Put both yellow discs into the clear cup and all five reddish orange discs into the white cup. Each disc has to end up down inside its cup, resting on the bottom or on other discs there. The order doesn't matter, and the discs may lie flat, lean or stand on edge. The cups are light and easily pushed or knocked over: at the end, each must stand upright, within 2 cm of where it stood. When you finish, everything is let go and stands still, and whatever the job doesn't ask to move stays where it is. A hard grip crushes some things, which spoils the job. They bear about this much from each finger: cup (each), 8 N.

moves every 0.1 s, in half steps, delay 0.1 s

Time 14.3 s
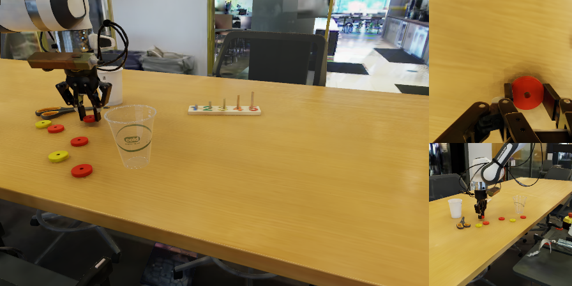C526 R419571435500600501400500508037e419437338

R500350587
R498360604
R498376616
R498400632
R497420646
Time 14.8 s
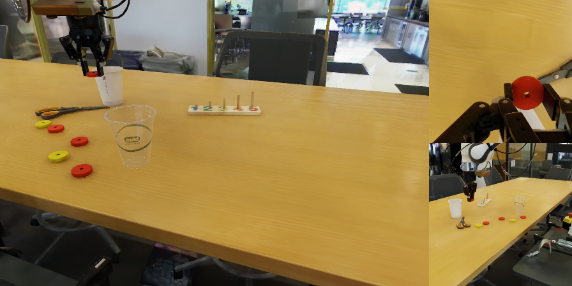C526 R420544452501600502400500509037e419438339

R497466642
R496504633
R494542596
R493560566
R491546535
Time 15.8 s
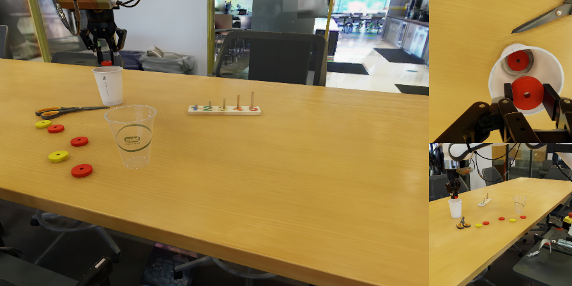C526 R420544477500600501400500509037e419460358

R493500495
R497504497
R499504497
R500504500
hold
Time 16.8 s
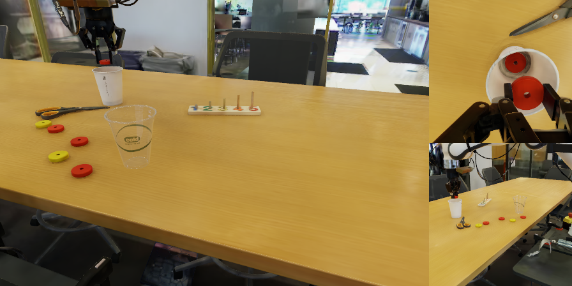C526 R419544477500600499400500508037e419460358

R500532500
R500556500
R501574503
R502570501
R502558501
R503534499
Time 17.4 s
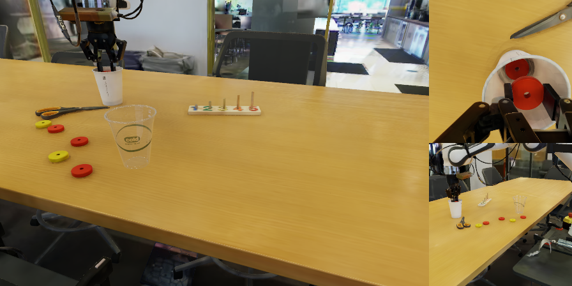C526 R419553477500600498400500508037e419463359

R503514499
R503502499
hold
R503500497503500499508
R504502495503500499508
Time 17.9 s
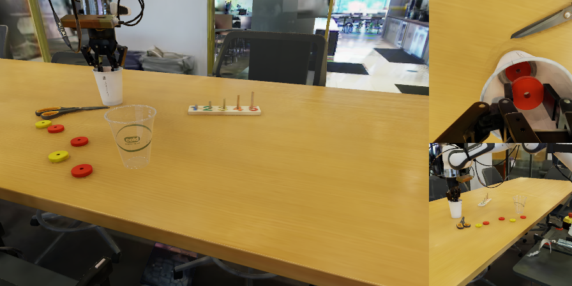C526 R419556477500600499400500508038e419464360

R503482492502500501507
R503460492
R502416488
R504380484
R505390440
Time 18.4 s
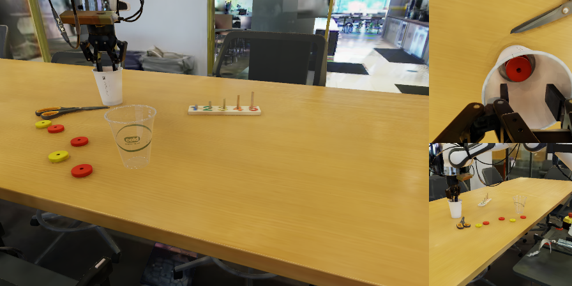C526 R419551478500600501400500508046e419461358

R508412403
R510464357494500500509
R512506323494500500509
R514540307496500500508
R512560293
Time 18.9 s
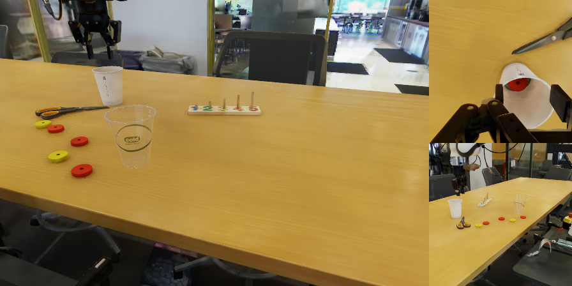C526 R420539464501600502400500508055e420445346

R512578283
R512586283
R512578295
R512566311
R511558325
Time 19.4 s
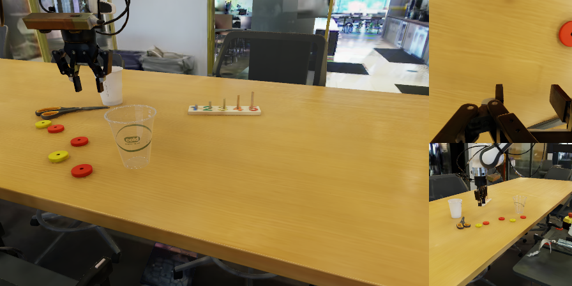C526 R422555430501600498400501507055e420430328

R512556336
R510544376
R509534412
R507512458
R507496488
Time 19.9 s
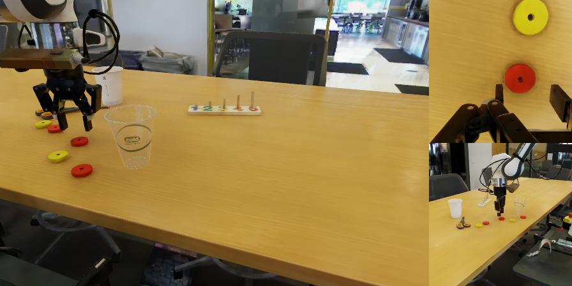C526 R423568403500600498400501507055e420424317

R506486507
R508482514
R507482515
R507484515
R506486513
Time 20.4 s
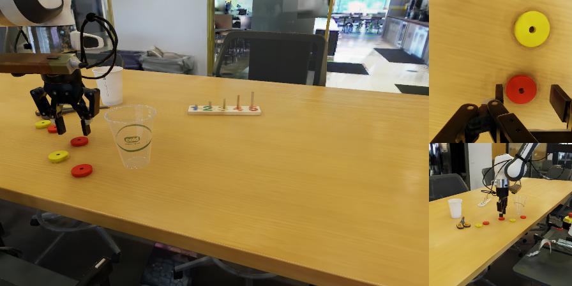C526 R424568401500600499400501507055e420424315

R502490511
R499494508
R498498506
R497502503
R497502501
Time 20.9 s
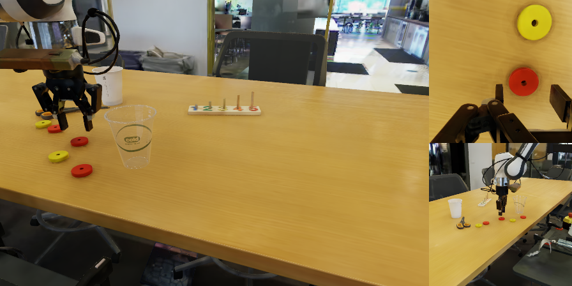C526 R425567403501600500400501508055e420423314

R497504501
R497504501
R498504499
R498504499
R497504501
R497504501
R497504501
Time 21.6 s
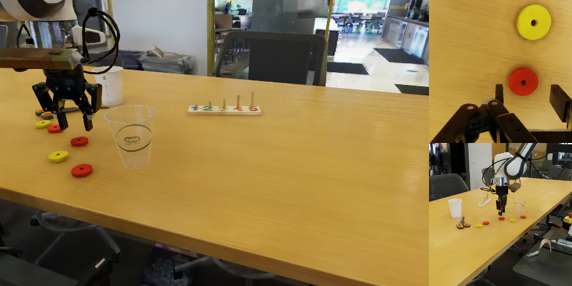C526 R424567403500600500400500508055e420424314

hold
hold
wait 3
R500518500
R500536500
R499548502
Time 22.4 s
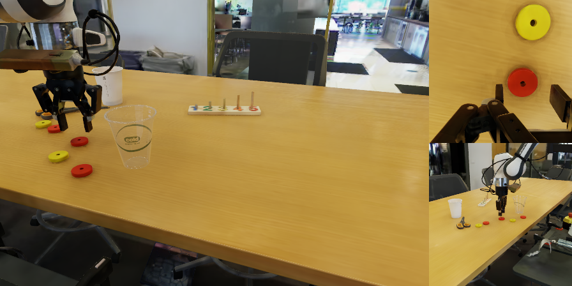C526 R424568402500600499400500508055e420424315

R500554504
R502540507
R502524507
R501510509
R501502509
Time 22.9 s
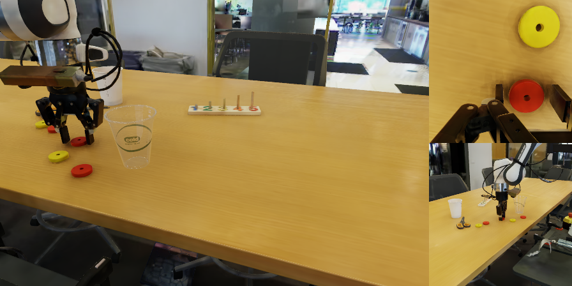C526 R424575402500600497400500508055e421426321

R502500507
R500500506
R500502504504500500481
R500502500503500499481
R501502498503500499483
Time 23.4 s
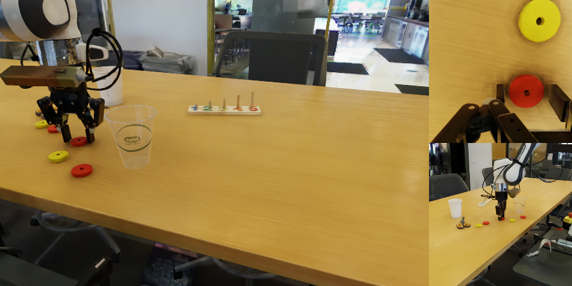C526 R424575403500600499400500508048e421426321

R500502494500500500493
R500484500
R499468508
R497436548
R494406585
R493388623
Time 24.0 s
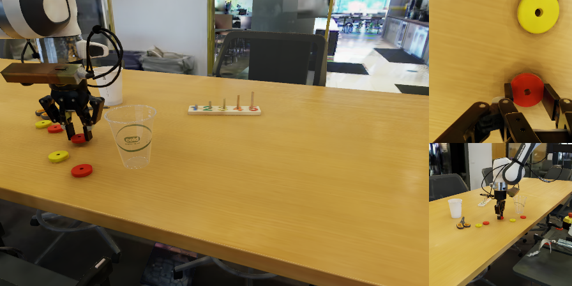C526 R424572407500600501400500508037e421426321

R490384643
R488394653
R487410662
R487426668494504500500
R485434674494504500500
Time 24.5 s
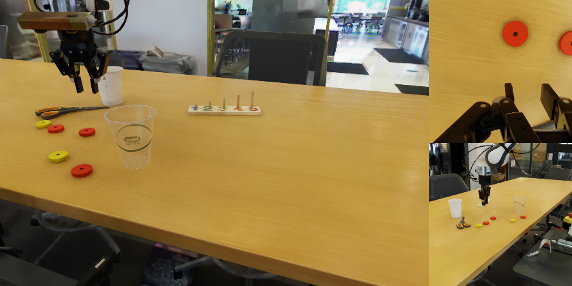C526 R423551432500600503400500507036e421429325

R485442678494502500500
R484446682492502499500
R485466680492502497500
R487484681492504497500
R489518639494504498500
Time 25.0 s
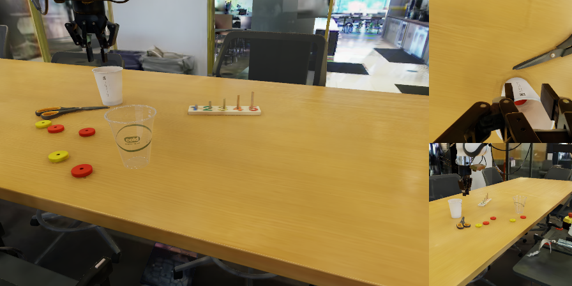C526 R421539461499600502400498506036e421441342

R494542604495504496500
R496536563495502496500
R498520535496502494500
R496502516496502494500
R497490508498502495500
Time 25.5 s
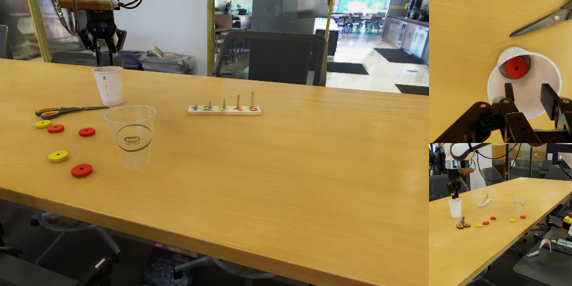C526 R420545476498600501400498507036e421458356

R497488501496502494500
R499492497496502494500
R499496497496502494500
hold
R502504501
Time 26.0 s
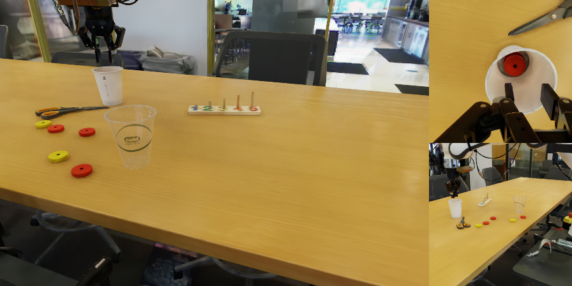C526 R419543477499600500400499508036e420459357

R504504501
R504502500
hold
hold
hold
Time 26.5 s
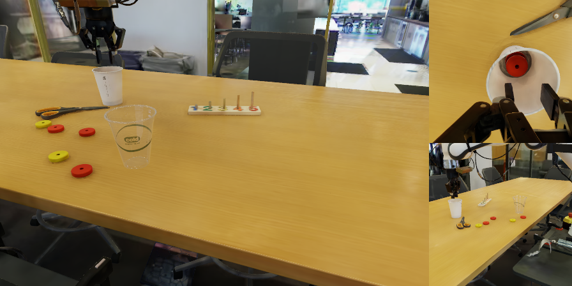C526 R420544477500600499400500508036e420460358

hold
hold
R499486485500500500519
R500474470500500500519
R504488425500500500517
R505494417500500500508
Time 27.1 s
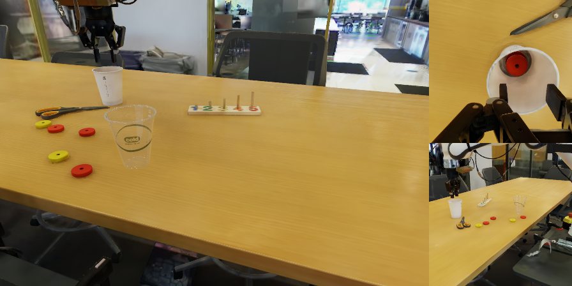C526 R420543476500600499400501508051e420458357

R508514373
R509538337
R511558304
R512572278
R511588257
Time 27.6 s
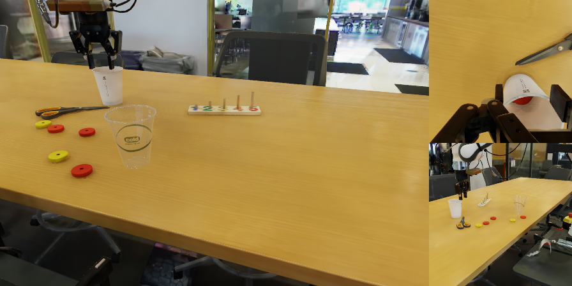C526 R421546461501600501400501508055e420444345

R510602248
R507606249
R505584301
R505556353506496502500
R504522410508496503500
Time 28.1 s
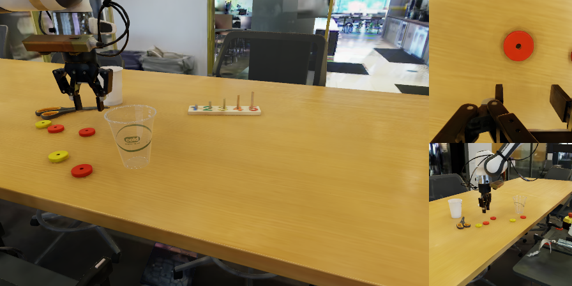C526 R423565425501600497400501509055e421431330

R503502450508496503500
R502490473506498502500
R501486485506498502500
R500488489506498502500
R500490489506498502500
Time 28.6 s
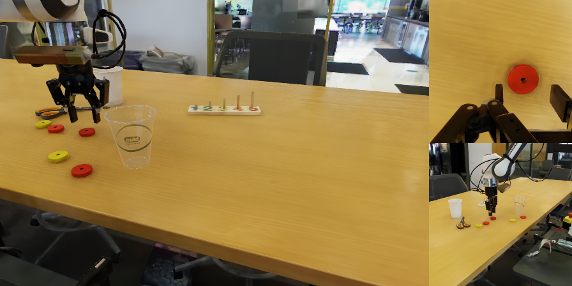C526 R423568417501600498400501509055e421429326

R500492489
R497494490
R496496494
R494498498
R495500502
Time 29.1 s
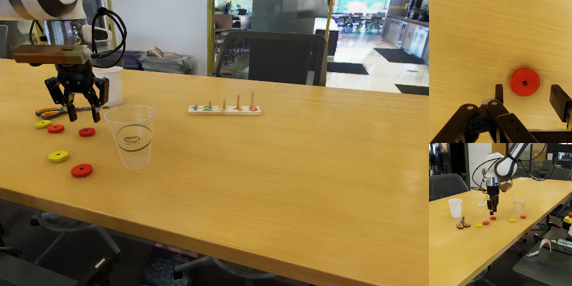C526 R424567416501600500400501508055e421427323

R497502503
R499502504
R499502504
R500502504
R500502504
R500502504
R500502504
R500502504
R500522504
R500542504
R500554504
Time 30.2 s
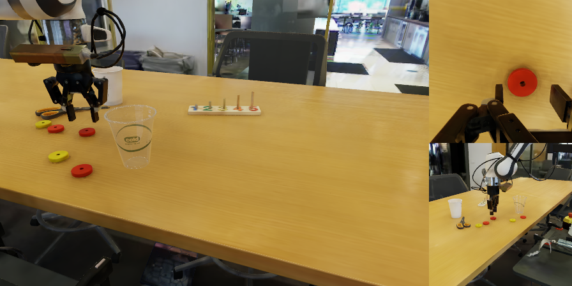C526 R423567416500600500400500508055e421428324

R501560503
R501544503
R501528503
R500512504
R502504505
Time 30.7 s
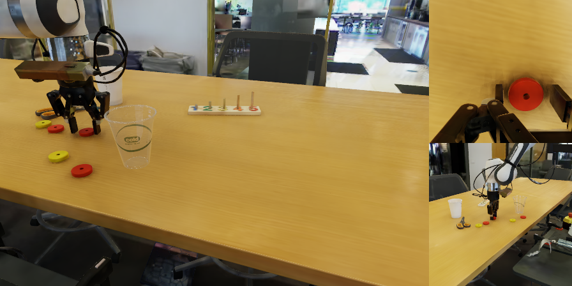C526 R423575415500600500400500508055e421430328

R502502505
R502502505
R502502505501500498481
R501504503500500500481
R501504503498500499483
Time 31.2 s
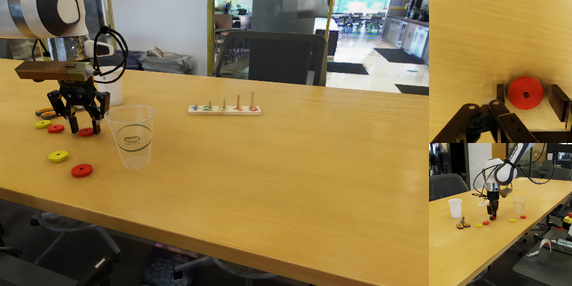C526 R423575416500600500400500508048e421430328

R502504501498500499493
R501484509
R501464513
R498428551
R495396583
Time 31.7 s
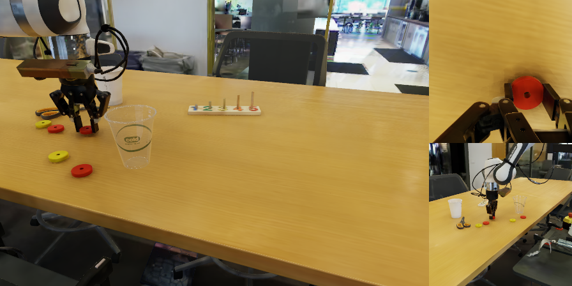C526 R423573418500600501400500508037e421431329

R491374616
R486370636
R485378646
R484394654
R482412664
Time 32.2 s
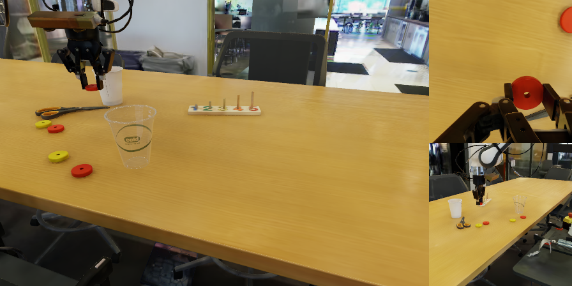C526 R423550440500600502400500507037e421433332

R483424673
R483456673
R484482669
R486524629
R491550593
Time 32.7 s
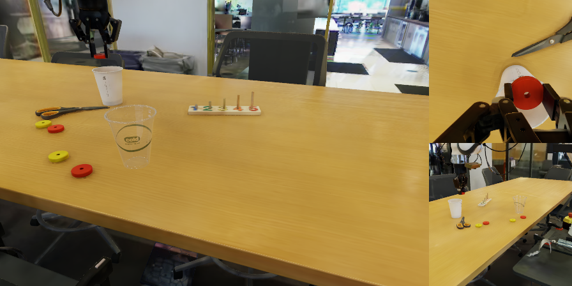C526 R420538468499600500400499507037e421446348

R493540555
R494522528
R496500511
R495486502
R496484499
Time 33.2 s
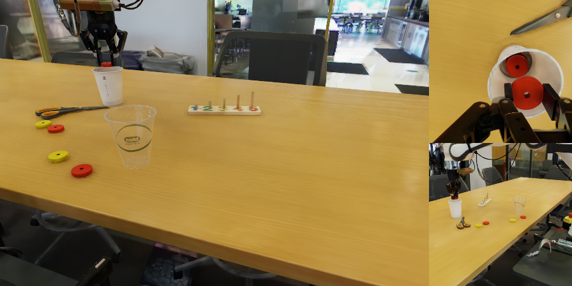C526 R420545477498600500400498507037e421460357

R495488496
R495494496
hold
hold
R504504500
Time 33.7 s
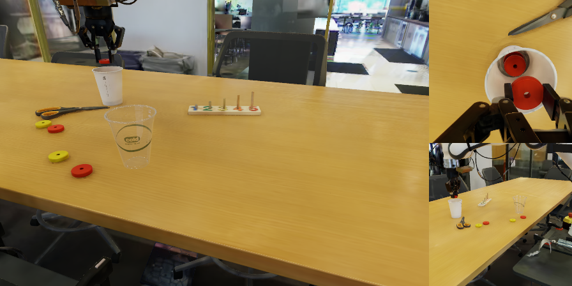C526 R419543477499600499400500508037e420460358

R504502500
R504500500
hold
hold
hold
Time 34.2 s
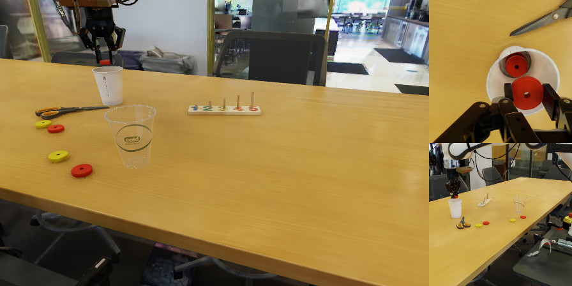C526 R420544477500600499400500508037e420460358

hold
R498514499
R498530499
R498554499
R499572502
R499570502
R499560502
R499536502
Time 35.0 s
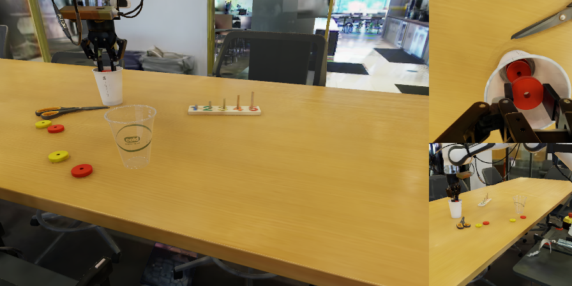C526 R419553477500600498400500508037e420463359

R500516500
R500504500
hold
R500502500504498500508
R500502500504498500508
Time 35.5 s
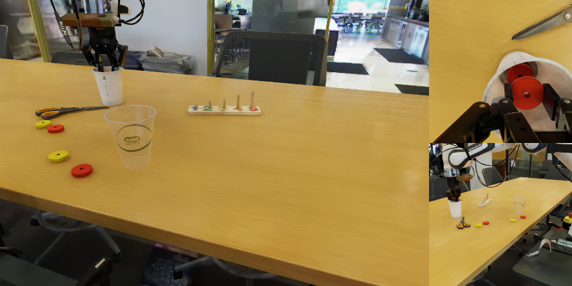C526 R419556477500600498400500508037e420464360

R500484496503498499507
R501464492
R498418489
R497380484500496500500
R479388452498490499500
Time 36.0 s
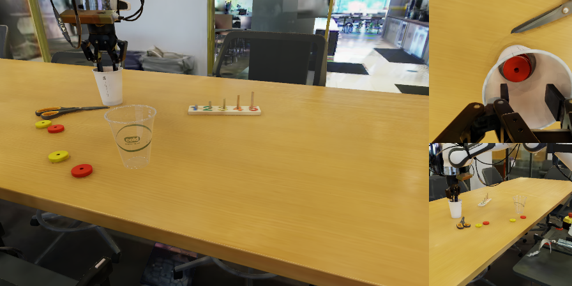C526 R419551478500600501400500508045e420462359

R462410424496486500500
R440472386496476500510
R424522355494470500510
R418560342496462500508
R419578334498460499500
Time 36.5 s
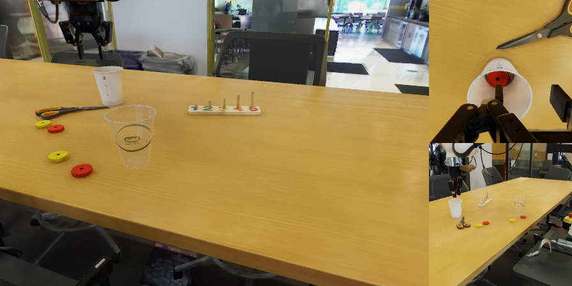C526 R411541467500600501400500498055e418448349

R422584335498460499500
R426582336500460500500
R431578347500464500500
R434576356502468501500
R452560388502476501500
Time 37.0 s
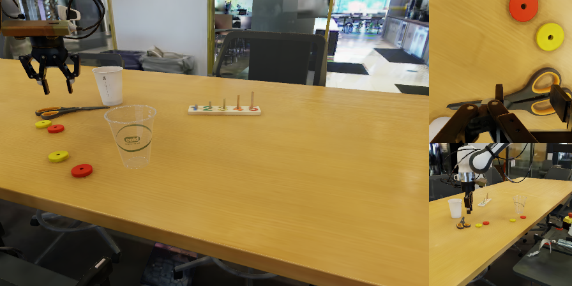C526 R395560441500600498403500475055e415437338

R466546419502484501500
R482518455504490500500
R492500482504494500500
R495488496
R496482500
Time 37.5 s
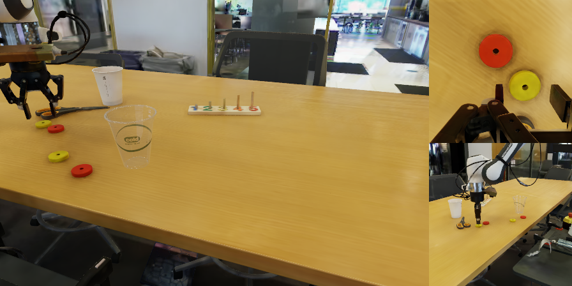C526 R390569428501600499405500468055e413434335

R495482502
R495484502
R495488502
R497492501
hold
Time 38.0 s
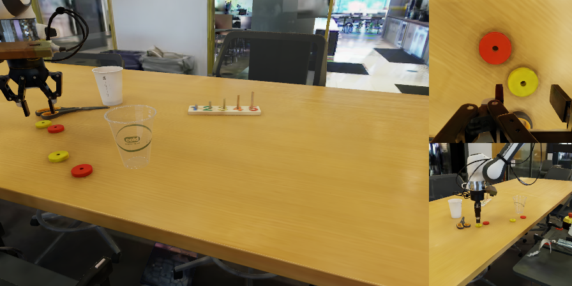C526 R390567428501600500406501467055e413434333

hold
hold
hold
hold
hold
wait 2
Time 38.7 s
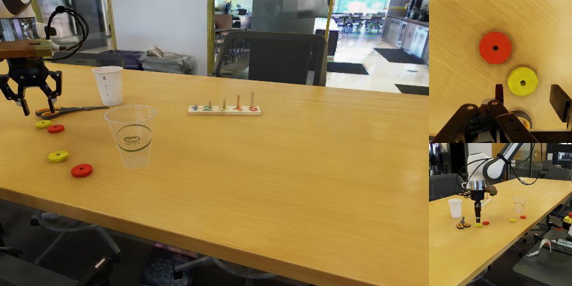C526 R390567428500600500406500467055e414433333

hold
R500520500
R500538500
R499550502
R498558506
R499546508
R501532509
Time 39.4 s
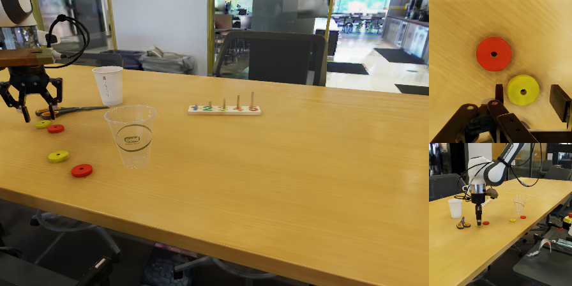C526 R390572427500600499406500466055e414435335

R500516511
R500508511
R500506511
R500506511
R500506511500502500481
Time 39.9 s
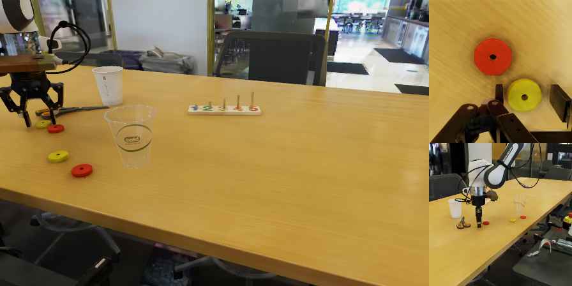C526 R390574427500600500406500465055e414436337

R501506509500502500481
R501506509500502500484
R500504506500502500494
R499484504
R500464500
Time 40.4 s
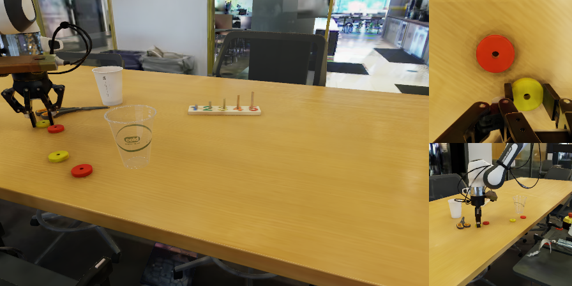C526 R390574428500600500406500466037e414436337

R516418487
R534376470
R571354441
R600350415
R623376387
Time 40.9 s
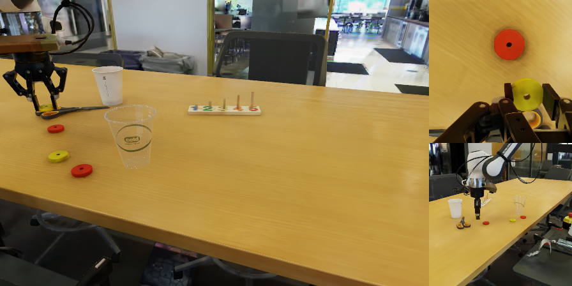C526 R396561429501600501405502468037e415432330

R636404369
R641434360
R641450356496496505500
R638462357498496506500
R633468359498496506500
